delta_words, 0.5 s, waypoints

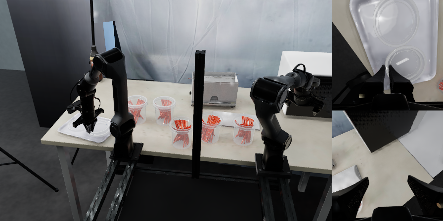R 574 644 1089, 38 81 44, 76 0 -65, 100. L -357 799 1151, -7 100 6, 62 0 79, 10. Camera 836, 0 52 86, 100 0 0

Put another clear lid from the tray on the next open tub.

R right 0 tipaway 0 L right 66 up 120 away 56 cw 22 close 10
